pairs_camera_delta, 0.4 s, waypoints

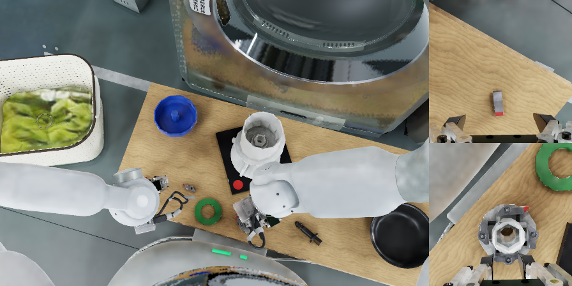R 117 182 1099, 0 32 95, -49 -83 28, 27. L -180 107 1116, -9 -1 100, -97 24 -8, 80. Camera 1264, 0 -32 -95

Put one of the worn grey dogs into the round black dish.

R: position x=+12 y=-10 z=-36 rotation rx=-0.1 ry=-0.2 rz=+0.2 grip=-3 | L: position x=+0 y=+0 z=+0 rotation rx=-0.1 ry=-0.2 rz=-0.1 grip=+1
